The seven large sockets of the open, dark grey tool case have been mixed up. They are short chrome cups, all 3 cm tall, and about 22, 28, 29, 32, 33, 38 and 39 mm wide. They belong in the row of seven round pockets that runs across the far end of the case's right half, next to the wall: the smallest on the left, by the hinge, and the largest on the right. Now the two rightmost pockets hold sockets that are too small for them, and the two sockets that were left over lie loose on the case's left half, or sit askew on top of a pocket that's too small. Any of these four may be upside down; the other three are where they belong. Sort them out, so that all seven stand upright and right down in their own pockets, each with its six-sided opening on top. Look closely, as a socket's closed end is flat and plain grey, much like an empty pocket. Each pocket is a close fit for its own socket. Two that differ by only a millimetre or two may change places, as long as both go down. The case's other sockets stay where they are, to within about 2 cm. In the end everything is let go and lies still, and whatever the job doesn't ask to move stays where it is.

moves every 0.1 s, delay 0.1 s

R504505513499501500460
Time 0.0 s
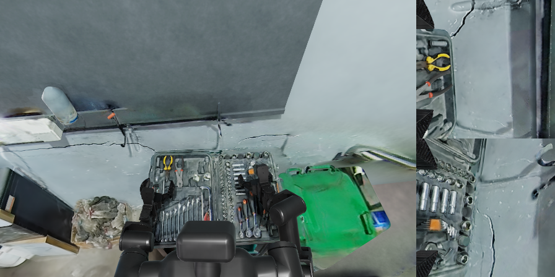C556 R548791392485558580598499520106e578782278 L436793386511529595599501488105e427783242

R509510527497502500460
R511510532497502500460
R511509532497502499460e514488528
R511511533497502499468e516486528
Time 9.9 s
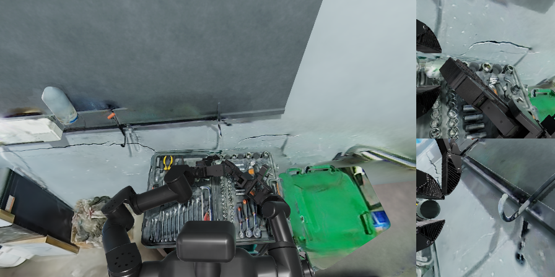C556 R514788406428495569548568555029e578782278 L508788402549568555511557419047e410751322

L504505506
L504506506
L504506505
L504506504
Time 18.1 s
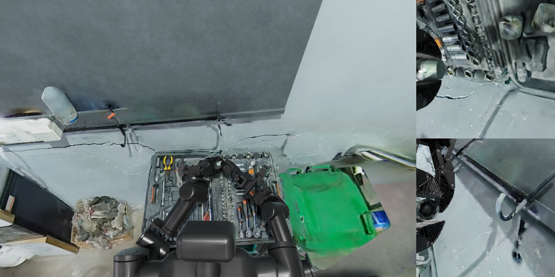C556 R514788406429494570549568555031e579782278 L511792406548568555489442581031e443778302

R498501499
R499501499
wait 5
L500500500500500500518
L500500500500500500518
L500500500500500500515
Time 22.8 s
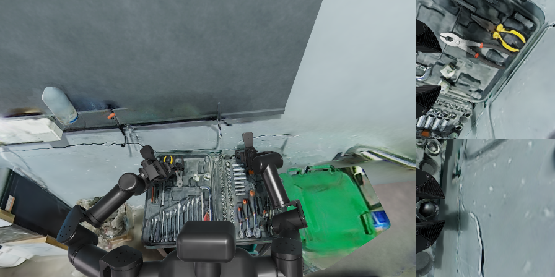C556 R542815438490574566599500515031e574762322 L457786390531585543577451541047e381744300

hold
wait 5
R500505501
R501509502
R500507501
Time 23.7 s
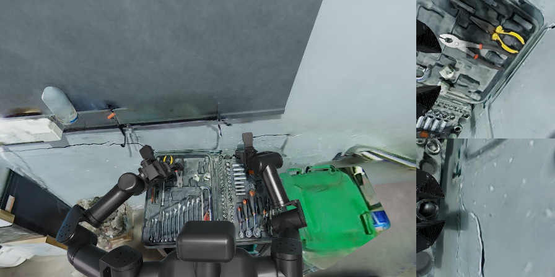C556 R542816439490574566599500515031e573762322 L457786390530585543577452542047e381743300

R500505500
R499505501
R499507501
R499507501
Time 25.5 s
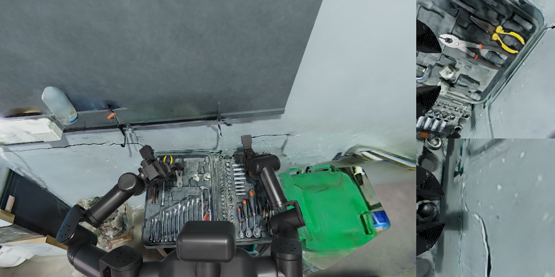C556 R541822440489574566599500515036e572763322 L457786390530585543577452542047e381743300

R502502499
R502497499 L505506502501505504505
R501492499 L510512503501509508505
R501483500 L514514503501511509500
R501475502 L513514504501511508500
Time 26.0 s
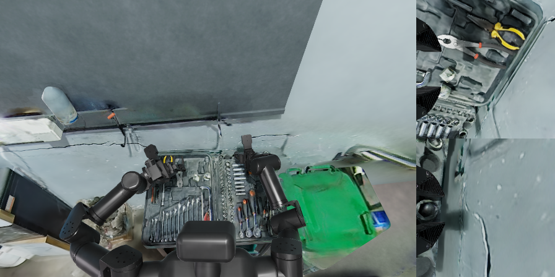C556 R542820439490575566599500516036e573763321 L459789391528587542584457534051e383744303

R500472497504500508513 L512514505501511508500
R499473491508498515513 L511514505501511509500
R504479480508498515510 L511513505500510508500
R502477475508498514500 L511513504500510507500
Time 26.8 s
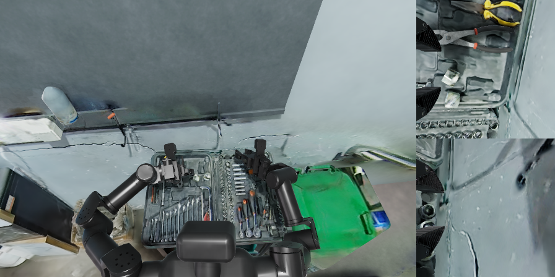C556 R539800429465555576593527524048e585771304 L467800393521591537596475508051e393744314

R503484480504498510500 L506509503500507506500
R500476477506497514500 L508511504500509506500
R503483480504498510500 L508508504500508505500
R502484479503497510500 L506509504500507505500
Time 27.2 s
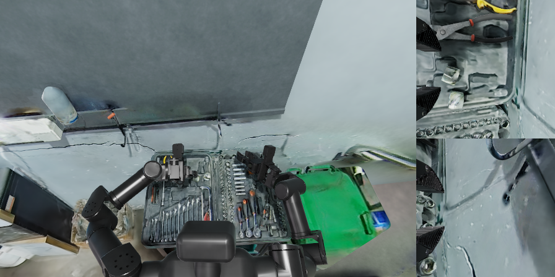C556 R539791420453542578587540530048e590773292 L470804394518592535598482497051e397742319

R499477476505496514500 L507511505500509506500
R503484481504498510500 L506509503499507505500
R503487480503497509500 L505508503500507505500
R500482479504496511500 L505509504500508505500
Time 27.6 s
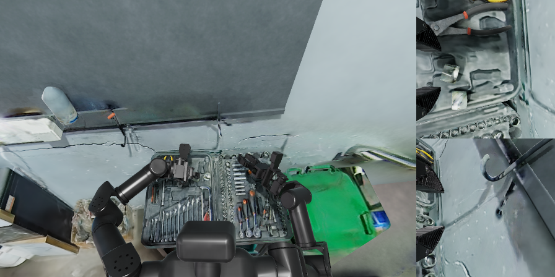C556 R538783412443529577577551537048e592775283 L473808395515593533598489486051e402741323

R502485482503497510500 L506508503499507504500
R502492488502498506500 L503504503500504503500
R501494490502498507500 L502505503500504503500
R500493489502497509500 L503507502499506504500
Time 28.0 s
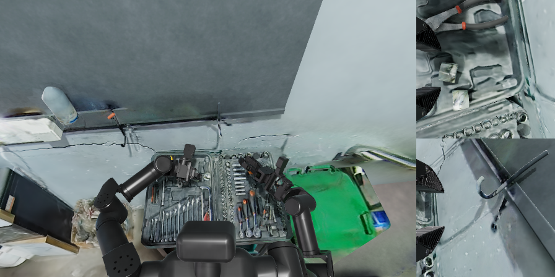C556 R538778405437518575569558544048e593775276 L474811396513594531597494478051e406740326

R501495490502497508500 L504506503500506504500
R501496493502498506500 L503504503500505503500
R501498494501499505500 L502503502500503502500
R501499496501498507500 L501504503500504503500
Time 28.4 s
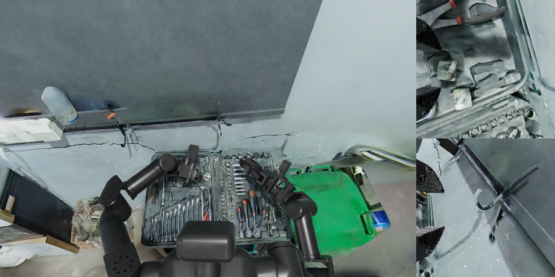C556 R537775401432509573561563549048e593776273 L476814396511595530596498471052e410739329

R501500498502496509500 L502506502499506504500
R501502500503496510500 L502506502499507504500
R500502501502497508500 L501504503500506503500
R500503501500499504500 L500502502500503502500
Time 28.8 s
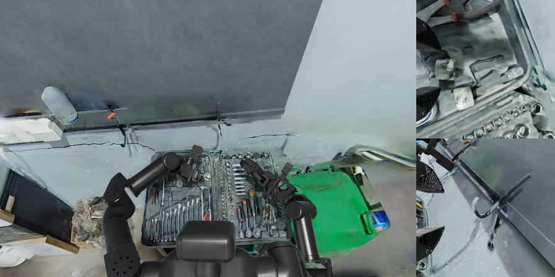C556 R538775400428498569550567555048e591776272 L476816397509596528593502463052e413738330

hold
hold
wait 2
L501506502500498500500
L502512504500497499500
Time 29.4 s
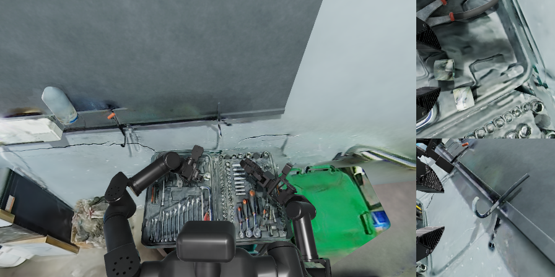C556 R538776400428496569549568555048e591777273 L476817397508596528592503462052e415737331

L502516503
L501514503
L501511502
L501509502
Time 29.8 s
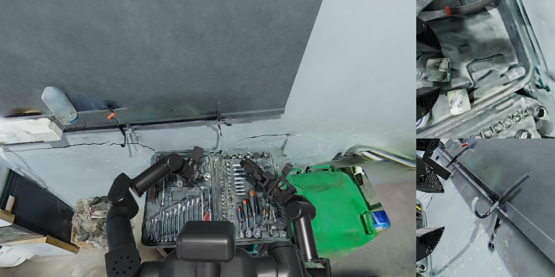C556 R538776400428496569548568555048e591777273 L477822399509596528593502464052e417739331

L501508502
L501508502
L501508502
L501508501
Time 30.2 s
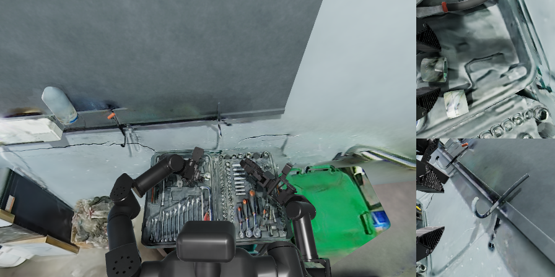C556 R538776400428496569548568555048e591777273 L477825400509596528593502464052e418740331

L501505501500500500474
L500502500500500500474
L500500500500500500480
L500500500500499500489
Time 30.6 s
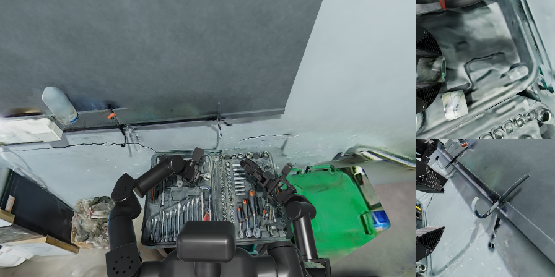C556 R538776400428496569548568555048e591777273 L477826400508596528593502464037e419740331

L500500500500499500489
L501500500500500500489
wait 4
R498501500 L500498501
R495502501 L500496501
R494503501 L500492502
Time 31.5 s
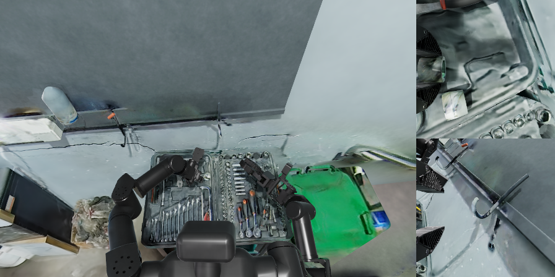C556 R537776401428496569548568555048e590777273 L477826400508596528593503464037e419740332

R494504502 L500488502
R494504502 L500483502
R494504501 L500479500
R494504501 L500483501503507498490
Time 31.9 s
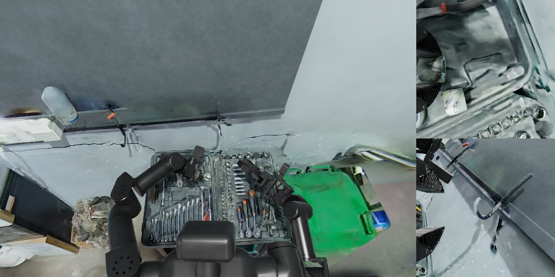C556 R534777401428495569548568555048e589778273 L478822400508596528593503464037e418738332

R494505502 L502489502505514497490
R494504502 L503490503507516498490
R495504502 L508488504507516497490
R495504501 L512486503507516497490
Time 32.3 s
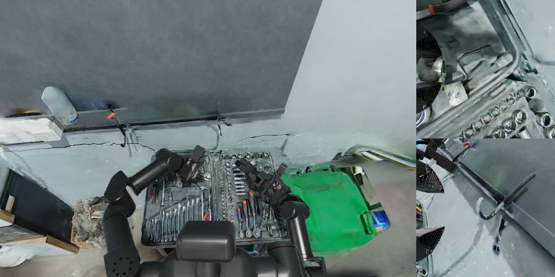C556 R532778402428495569548568555048e588778274 L480817401518593532585502447037e414736331

R494504501 L512485504508515498490
R494504501 L514485505509515498490
R494504502 L514485505510516498490
R495504502 L515485504510515498490
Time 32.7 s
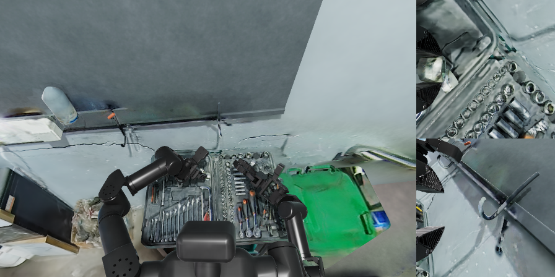C556 R530779402428495569548568555048e586779274 L486812402530588537571506430037e410733331

R494504502 L515485504510515499490
R494504502 L515486504510515499490
R494504501 L515486504511514499490e492500496
R495504501 L515486504511514499490e492502495
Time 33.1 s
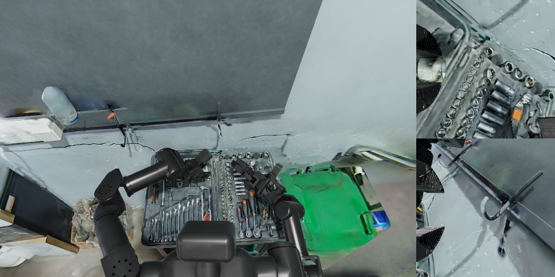C556 R527780403428495569548568555048e585780275 L492806404540581542554516417037e406730330

R495505501 L517486502511514498490
R494504502 L516487503512513498490
R494504502 L515488503512513499490
R494504502 L516488502512513500490
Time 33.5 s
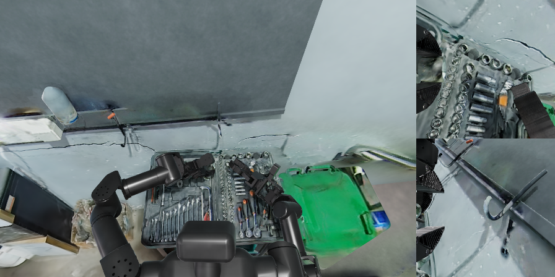C556 R525782403428495569548568555048e583780275 L500801405551573545537529412037e404731328

R495504501 L515488502512512500490
R497503501 L509492501507507499490
R497503501 L506494501506505499490
R497503501 L507492502508506500490
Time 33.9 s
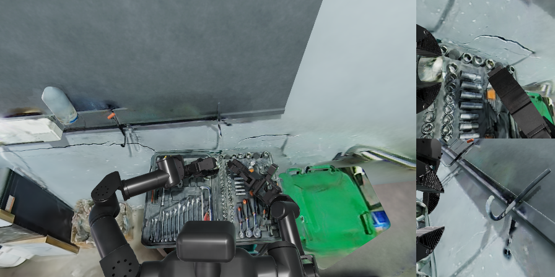C556 R523783404428495569548568555048e582781276 L505797406559566547525541412037e403730328

R497502501 L508493500507507500490
R498502501 L506494501505505500490
R498502501 L504495502506504500490
R498503501 L504495502507505500490
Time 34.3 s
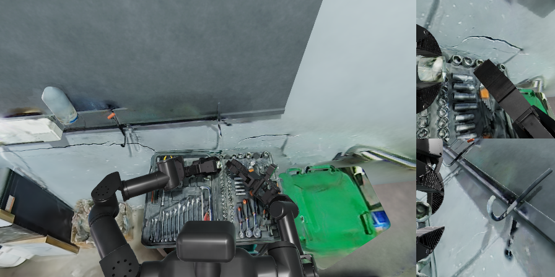C556 R522783404428495569548568555048e581781276 L509795406563561548518549414037e403730328

R498503501 L505495501507505500490
R497502501 L504496501507505500490
R498501501 L502497501505503499490
L498499502
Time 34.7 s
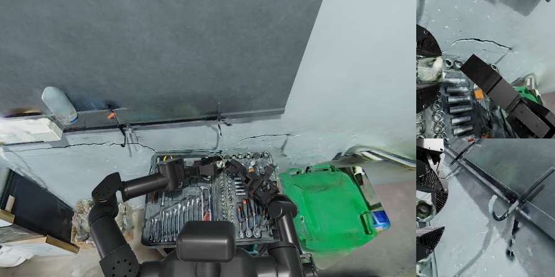C556 R521784404428495569548568555048e581781277 L511793406567556549512557418037e402731327

L497500502
L498499502
L498499501
L498499501
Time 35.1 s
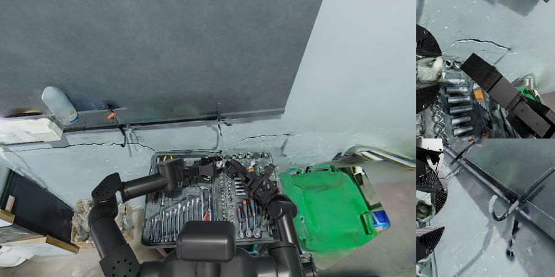C556 R520784404428496569548568555048e581781277 L511793406567556549512557419037e402731327

hold
hold
hold
R495504501501501501500
R490507501
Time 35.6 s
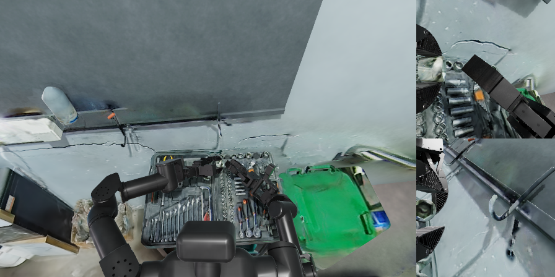C556 R521784405428495569549568555048e580781277 L511793406567555549512557419037e402731327

R487508500
R491505500500500501500
R494503501
R494503500
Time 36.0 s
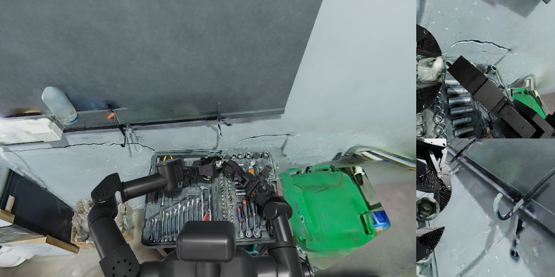C556 R517787405429494570548568555048e578782277 L511793406567555549512557419037e402731327

R493503501e504498502
R492503501e505498503
R493504500
R497502500500500500477
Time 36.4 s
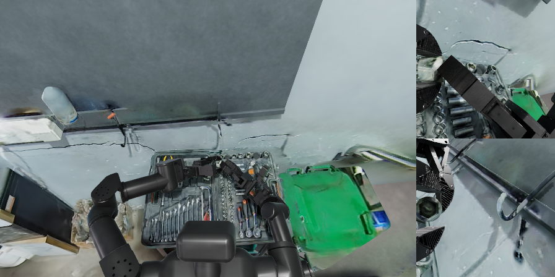C556 R514788406429494570548568555048e578782278 L511793406567555549512557419037e402731327

R500500500501500500477
R500500500500500500483
R499501500500500500490
R499501500500500500490
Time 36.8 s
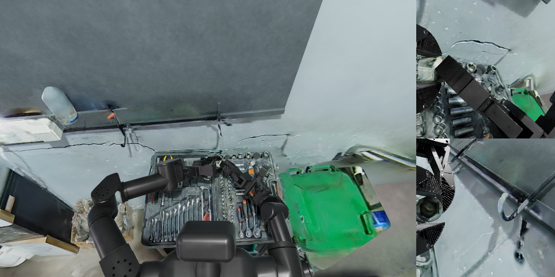C556 R514788406429494570548568555036e578782278 L511793406567555549512557419037e402731327

R500500499500500500490
R500500499
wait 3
L501500500500500500518
L501500500500500500518
L500500500500500500515
L500500500500500501506
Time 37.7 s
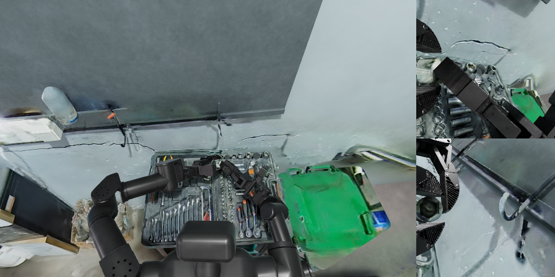C556 R514789406429494570548568555036e577782278 L511793406567555549512557419050e402731327

hold
hold
hold
hold
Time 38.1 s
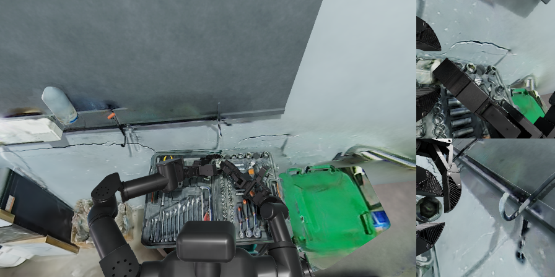C556 R514789406429494570548568555036e577782278 L511793406567555549512558419053e401730327

R501500502 L496498497
R502501502 L493495495
R505504504 L486490492
R507506505 L482486489
R516509512497504494490 L482487490495496499500
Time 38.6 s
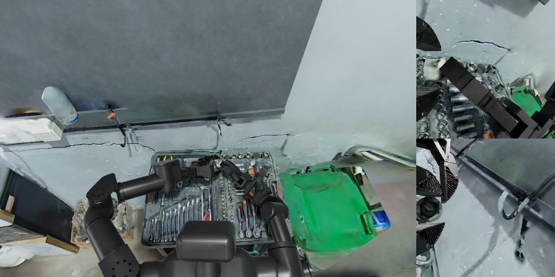C556 R515789406429494570548568555036e578782279 L507790403567556549511558419053e398729325

R523512517495507488490 L483490492491494498500
R528509520495508485490 L482491493491493498500
R529508520495507485490 L478493494491493499500
R519503513498504491490 L485494497495496499500
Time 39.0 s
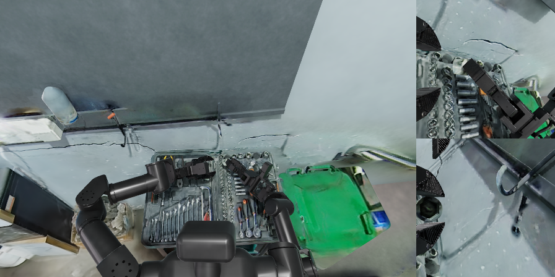C556 R524795413436511576564563545036e581780281 L500787399564561547519546414053e393726322

R519504514498504491490 L484494498495495499500
R524511517495506488490 L478497494492493499500
R519505514497504491490 L483496498495495499500
R520504514496504491490 L482496498495495499500
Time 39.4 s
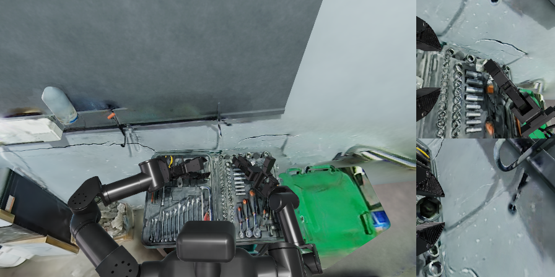C556 R532798419444524579575555537036e585778285 L493786397561565546526538411053e389724319

R526511518494506487490 L478498495492493499500
R520504514497504491490 L481497499495495499500e493501492
R518505514496503491490 L483496498495495499500e493502492
R524513517493504488490 L477499495492493499500
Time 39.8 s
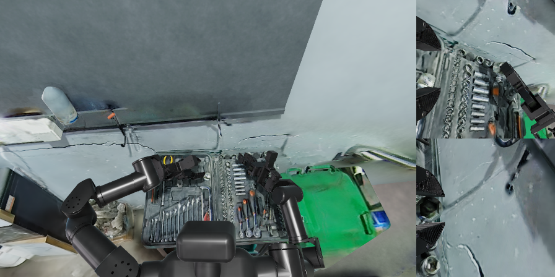C556 R541801424453537580584546529036e587775291 L486785396559568544533529410053e386723316

R519505514497503491490 L482498498495495500500
R519504514497503491490 L481498498495494500500
R524513516493505487490 L477499495492493499500
R519506514496504491490 L480498499495494499500
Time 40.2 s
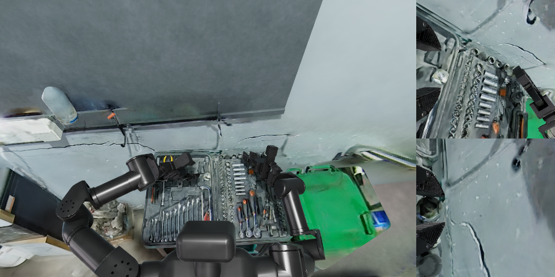C556 R549805429464550579592534521036e588772298 L478786393556572541541519411053e383722313

R517505514496503491490 L480498499495494500500
R523514515493503488490 L476499497493492500500
R518506513495502491490 L480498500496494500500
R515505511496503492490 L482498501497495500500
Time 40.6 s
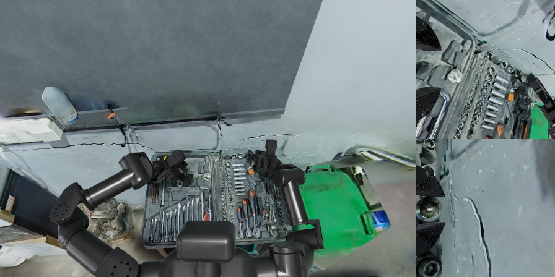C556 R558809435475560576596522514036e588768306 L470786392552576539549512413053e381721311

R515511510494503491490 L482500498495494499500
R512510509494502492490 L481499499495493500500
R506504507497501494490 L486499501497495500500
R503504504497501495490 L488498501498497500500
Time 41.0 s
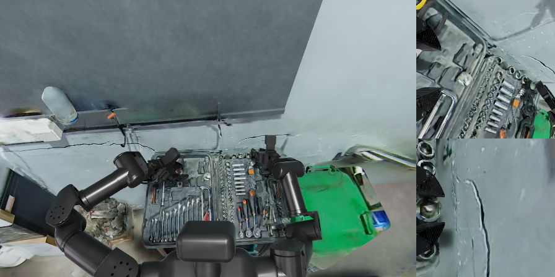C556 R564812438485568572599512510036e586764313 L464786391550578538555506416053e379720309

R501506502497501495490 L488500500498496500500
R501504502497501496490 L489499500498496500500
R501504501497501496490 L490499500498497500500
R502504501497501496490 L489500501498497500500
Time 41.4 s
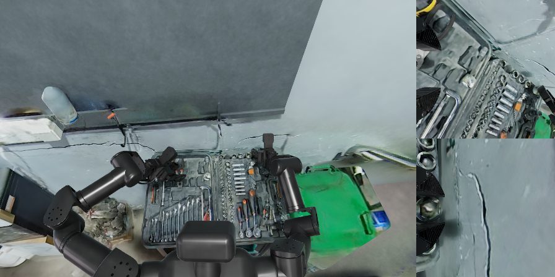C556 R565814439490571569600506508036e585762316 L461786390548579537558503419053e378719308

R501504501497501496490 L490500501498497500500
R501504501498501496490 L490499500498497500500
R499502501 L493498501
R499502500 L495499503
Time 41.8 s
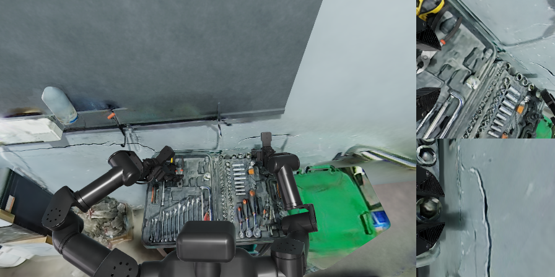C556 R566815440495574567600501507036e583761319 L458786390547580536560501420053e378719307

L497499502
L497499502
L498499501
L498500501
L498500501
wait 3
